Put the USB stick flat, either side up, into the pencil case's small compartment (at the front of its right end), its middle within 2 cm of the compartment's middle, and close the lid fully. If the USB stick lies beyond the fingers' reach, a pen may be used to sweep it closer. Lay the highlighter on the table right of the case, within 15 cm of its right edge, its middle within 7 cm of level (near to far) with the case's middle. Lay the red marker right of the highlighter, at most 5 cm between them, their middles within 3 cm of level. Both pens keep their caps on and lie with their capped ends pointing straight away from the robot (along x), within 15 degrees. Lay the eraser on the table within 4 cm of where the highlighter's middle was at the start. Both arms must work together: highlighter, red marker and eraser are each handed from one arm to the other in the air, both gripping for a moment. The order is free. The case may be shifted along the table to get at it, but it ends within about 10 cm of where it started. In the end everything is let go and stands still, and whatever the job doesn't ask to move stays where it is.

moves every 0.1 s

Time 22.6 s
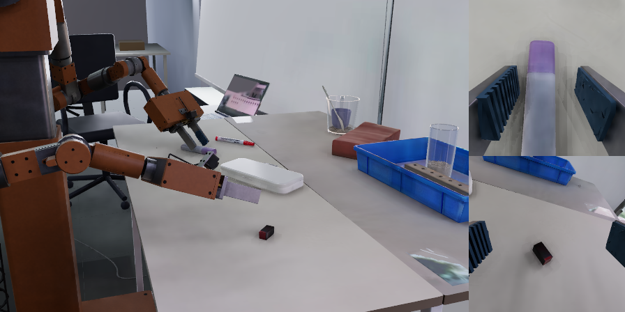C518 R507582443589536528538473412088e373563382 L476597568558571460444500417044e369570635

L499504501
L500504501
L500504501500501500500
L500503501
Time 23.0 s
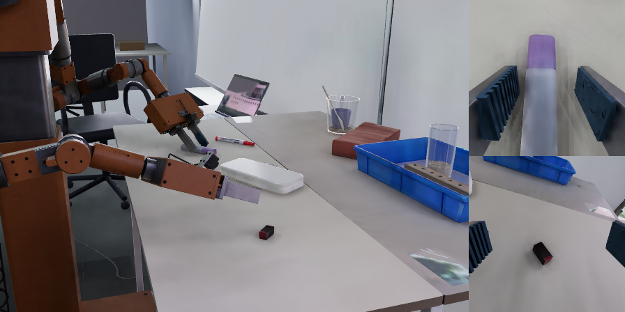C518 R507582443589536528538473412088e373563382 L476598568558571460443500418044e368570636

L500503502
L500503501
L499504501
L499504501
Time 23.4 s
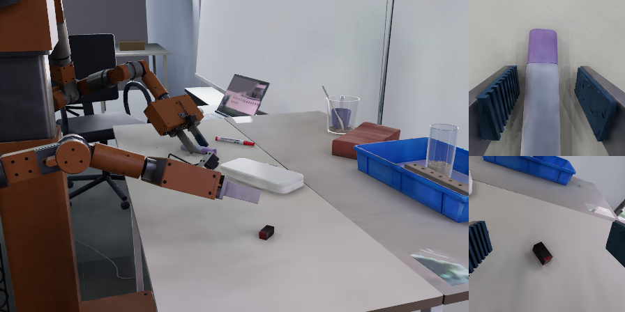C518 R507582443589536528538473412088e373563382 L476600569558571460443500418044e367569636

L500503500
L500503500
L500504500
L500504500
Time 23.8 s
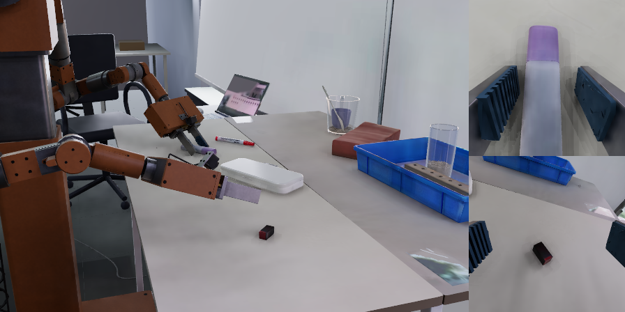C518 R507582443589536528538473412088e373563382 L476601569559570459443500418044e367570636

L500504500
L500500500
L500500500
L500500500
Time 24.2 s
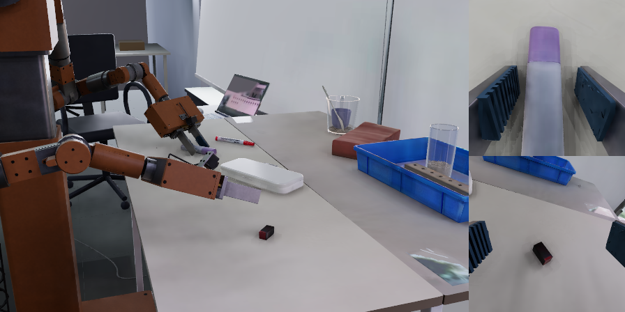C518 R507582443589536528538473412088e373563382 L477601569559570460443500418044e367570636

hold
hold
L500500500500500500473
L500500500500500500473
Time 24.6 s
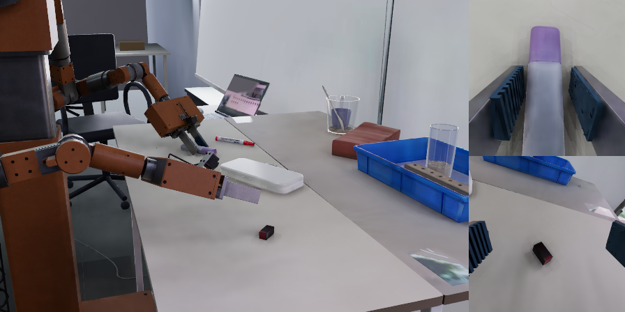C518 R507582443589536528538473412088e373563382 L477601569559570460443500417030e367570636

L500500500500500500483
L499500500500500500492
L500500500500500500492
L500500500500500500493
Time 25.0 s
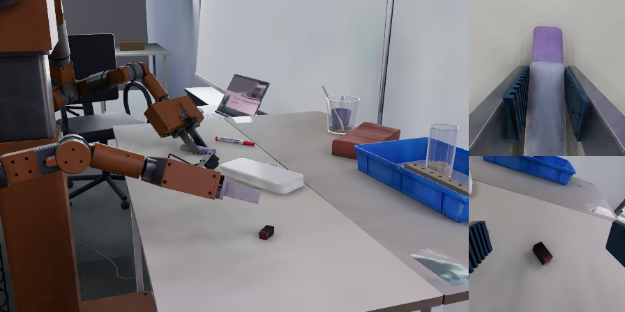C518 R507582443589536528538473412088e373563382 L477601569559570460443500418025e367570636

R499490503502500501464 L501489497498499500490
R499481506504500502464 L502479495496498501490
R499480513509499505474 L505477489491496502490
R498484519513499508487 L509477484487494502490
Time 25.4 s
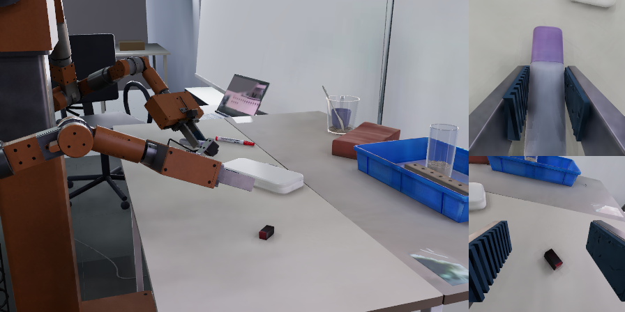C518 R505576447586540532541485410057e377564382 L477594566558568456447490416025e369570634

R498484521514499509495 L509479482486493502490
R498484522515499509500 L509479482485492503490
R498484521515499509500 L509478482485493503490
R498484520514499509500 L508479482485493503490
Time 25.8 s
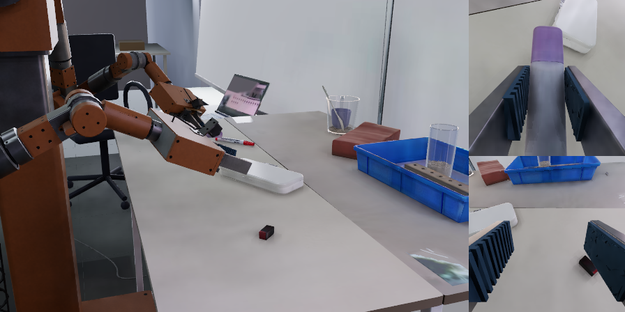C518 R504570456579544543542511410054e385568385 L481585558561560448458469415025e371573626

R499484521514499508500 L508479482485493503490
R499484521515499508500 L509479482485493503490
R498484521515499509500 L509478482485492503490
R498484521515499509500 L508478482485492503490
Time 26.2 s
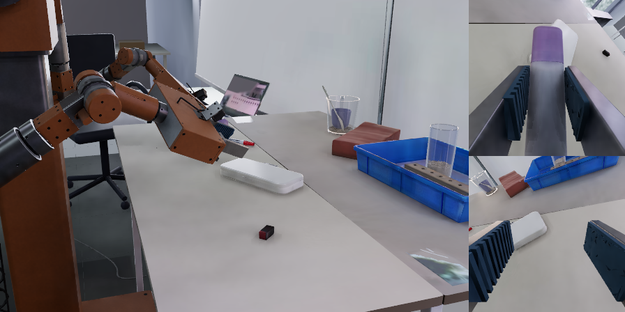C518 R502563465571544554540537416053e392572391 L485576550565550443470448420025e372576615

R498484521515499508500 L508479482485493503490
R498484521515499509500 L508479482485493503490
R498484521515499509500 L508478482485493503490
R498484521515499509500 L508478482485493503490
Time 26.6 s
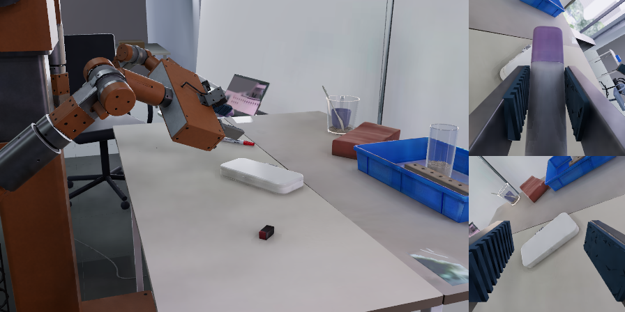C518 R500556475564540565535561428053e399576398 L489567542570539440480430431025e372578601

R498485521514499509500 L508479482485493503490
R499484521514499509500 L508479482485493503490
R498484521515499509500 L508479482485492503490
R498484521515499509500 L508478482485493503490
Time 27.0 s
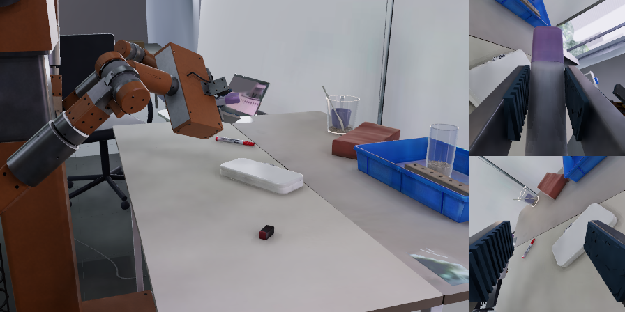C518 R499550484557534575525579444053e403578408 L493557535575528440490415448025e371578583

R497485521515499509500 L508478481485493503490
R498484521515499509500 L509479483485492503490
R497485521515499510500 L508478482484493504490
R497485521515499509500 L508478482484493504490
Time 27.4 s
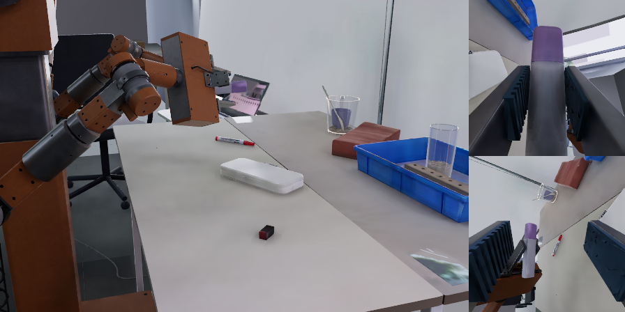C518 R498543493552524582513592464053e404579418 L497548528581519444500405468025e370575565

R497485521515499509500 L508478482485493503490
R497485522515499509500 L508478482485493503490e496489470
R498484522515499509500 L508479483485493503490e496490476
R497485521515498510500 L508479481485493503490
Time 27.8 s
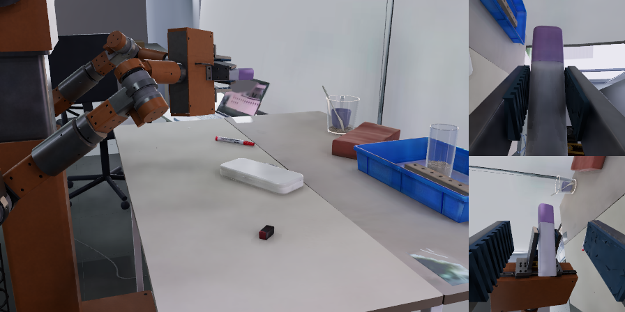C518 R497536502548512587499599486053e402578428 L501539520586510450506401490025e368570551

R497487517512499508500 L507483485487494503490
R499494508505500504500e497498511 L502493493494497502490e500500500
R499495508505499503500 L502493494495498501490e502504507
R500496506504500502500 L502494495497499500490
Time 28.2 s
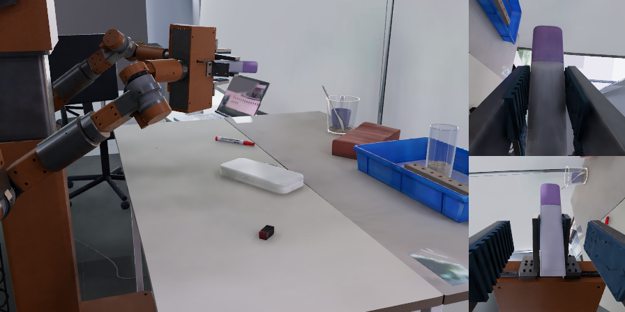C518 R496533506546506589492600497053e401578434 L502535516588507454509400502025e367567545

L501498499
hold
hold
hold
R499501503500500500489
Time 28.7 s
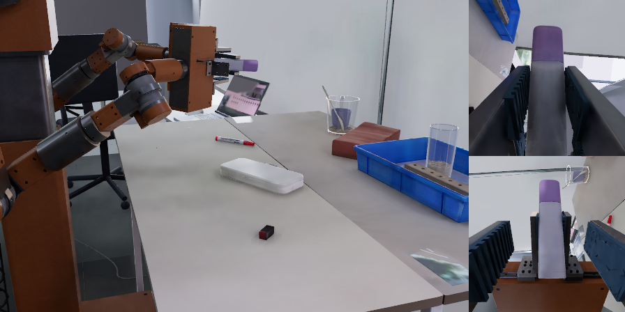C518 R496533507546506588492600498051e401578435 L503534516588506454508400502025e368567544

R499502505500500500489
R499501505500499500495
R499501505
R499501505
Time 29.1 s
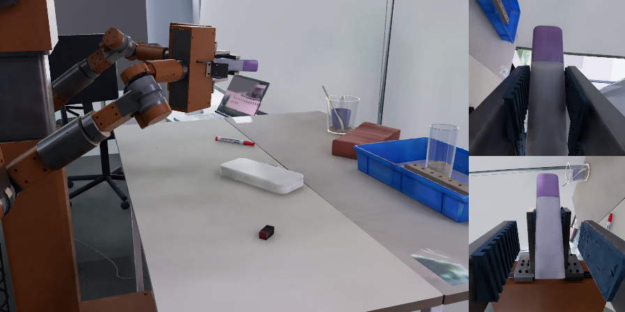C518 R495533509546506589492600498044e400577436 L503534516588507454508400502025e368567544

R499501504
R500500504
R500500504
R499500504
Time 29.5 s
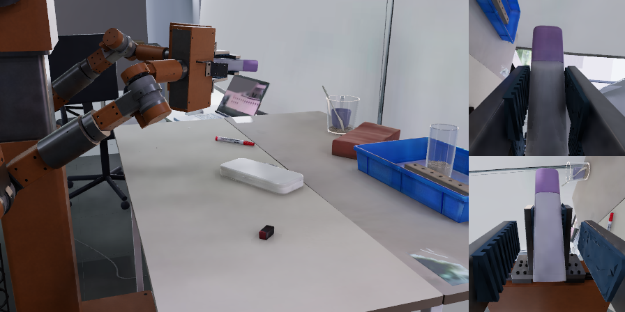C518 R495534511546506589492600498044e400577437 L503534516588507454508400502025e368567544

R500500503
R500500503
R499500504
R499500504
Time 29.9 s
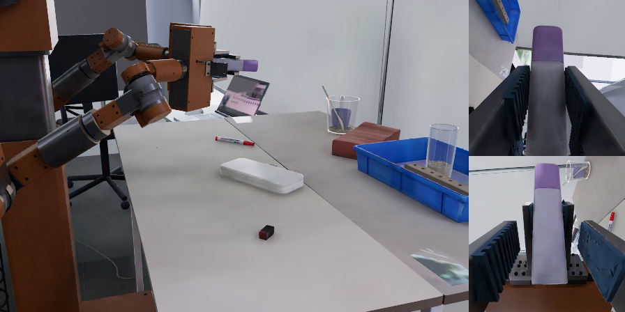C518 R495534512546506589492600498044e399577438 L503534516588506454508400502025e368567544

R500500504
R500500504
R499500504
R499500502
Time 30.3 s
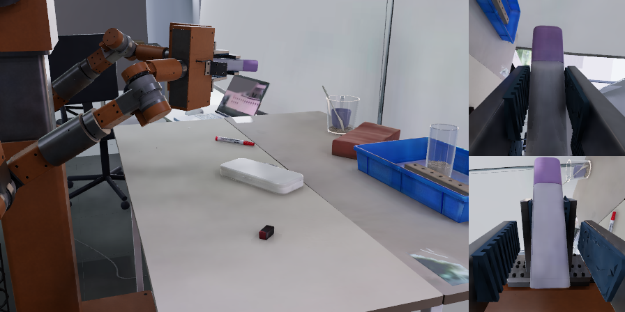C518 R495534514546506589492600498044e399577439 L503534516588507454508400502025e368567544

R500500500501500500474
R500500500501500500474
R500501500500500500483
R500500500500500500493
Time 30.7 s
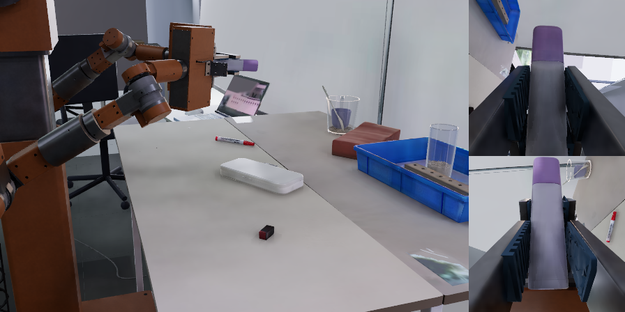C518 R495534514546506589492600498024e399577439 L503534516588506454508400502025e368567544

R500500500500500500494
R500500500500500500494
R500500500500500501504
hold
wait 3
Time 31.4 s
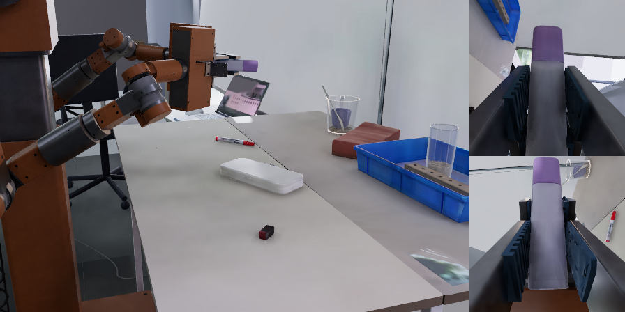C518 R495534514546506589491600498024e399577439 L503535516588507454509400502025e368567544

L500500500500500500514
L500500500500500500512
L500500500500500500506
hold
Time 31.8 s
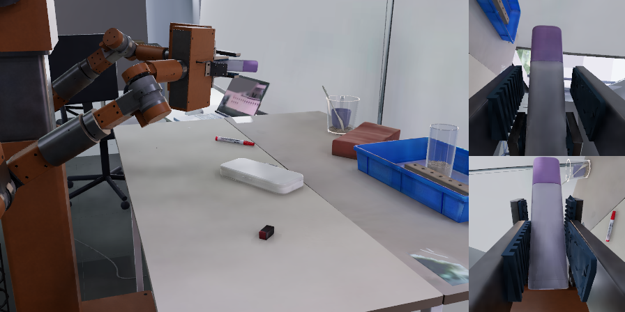C518 R495534514545506589491600498024e399577439 L503535516588507454509400502037e367567544

hold
hold
L495495505500500500525
L491491510500500500525
L490489511499500500515e501510519
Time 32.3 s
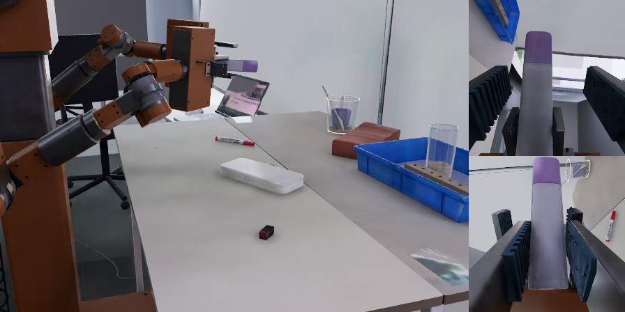C518 R495534514545506589491600498024e399577439 L500532519589507454509400503060e367567545

L490489511e503513524
L494494506
L498498501
hold
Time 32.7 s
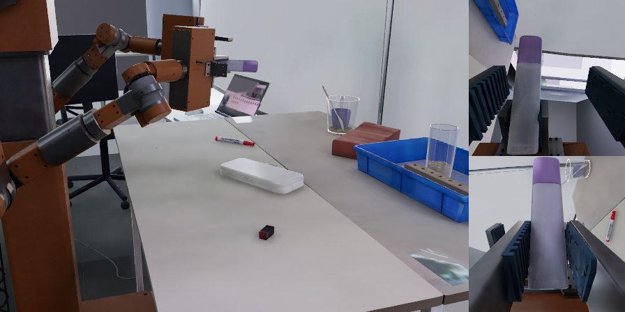C518 R495534514545506589491600498024e399577439 L498530521589506454509400503061e367570550

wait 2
R502503500498501499500e500500500
R506513499493501496500e501500499
R511526497487502494500e503501497
R516538494480503492500e504501495
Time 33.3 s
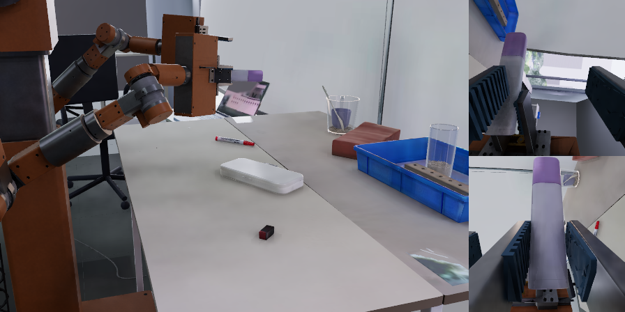C518 R498542513549516586497599483024e400577439 L498530521589506454509400503061e368570550

R520547489474503489500e506502495
R523552483471503488500e506502494
R524555477468502488500e507502493
R524556469465500488500e509502493
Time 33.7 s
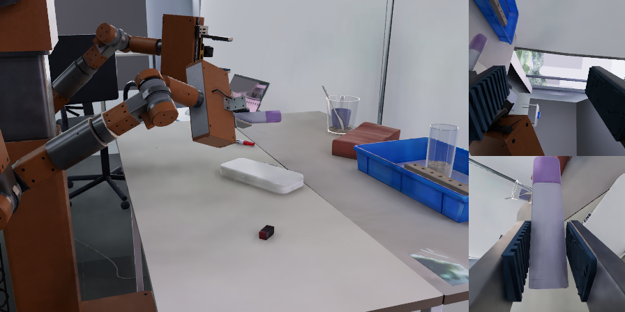C518 R509566505557543570514579440024e403578437 L498530521589506454509400503061e368570550

R524553463464499488500e509502493
R524548458464498490500e509502493
R521543456465498492500e510502493
R519535456468498493500e507501493
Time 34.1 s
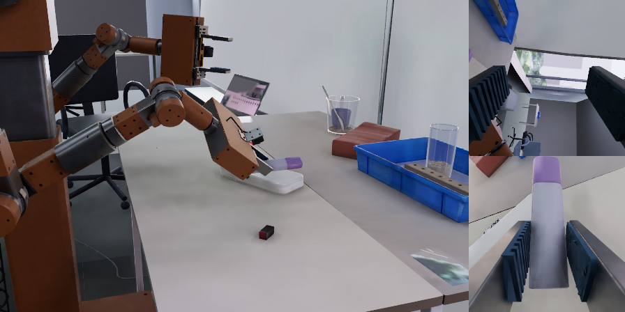C518 R519586486564564542525534409024e407578434 L498530521589506454509400503061e368570550

R515527458472497495500e506501494
R512520464477497496500e506501495
R509513473483498498500e504501496
R504507485490499499500e503500499
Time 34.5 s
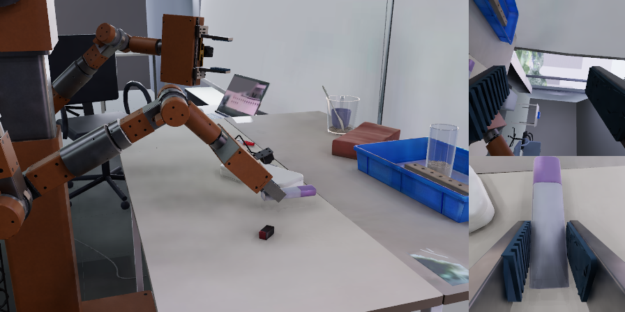C518 R524594473567571523529503404024e409579432 L498530521589506454509400503061e368570550

R502502495496500499500e500500499
hold
hold
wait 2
R499502500
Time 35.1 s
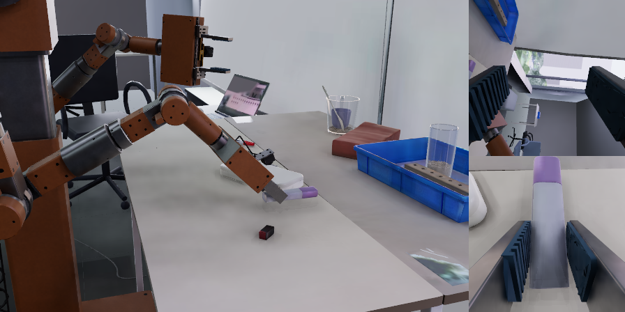C518 R524595472567571521530501405024e409579432 L498530521589506454509400503061e368570550

R500503500
R500504500
R500504500
R499503500
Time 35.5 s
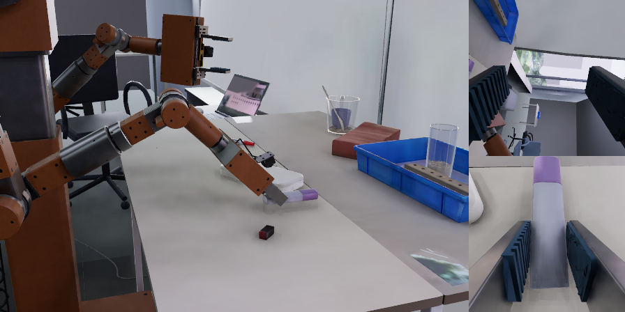C518 R524596472567571521530500405024e408579431 L498530521589506454509400503061e368570550

R499503500
R500504500501499501500
R500504500
R500503499
